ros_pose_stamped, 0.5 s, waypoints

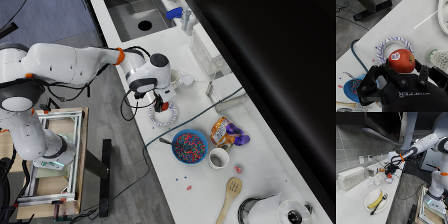R 549 162 99, -1 -1 -100, 34 94 -1, 77. Camera 553 -354 1067, 2 44 -90, 100 -7 -1
pose: {position: {x: 0.5495, y: 0.1623, z: 0.0989}, orientation: {x: -0.171, y: -0.985, z: 0.005, w: 0.006}}
gripper: {position: 0.0773}

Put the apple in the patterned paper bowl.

pose: {position: {x: 0.5504, y: 0.1482, z: 0.0389}, orientation: {x: -0.171, y: -0.985, z: 0.000, w: -0.002}}
gripper: {position: 0.0367}
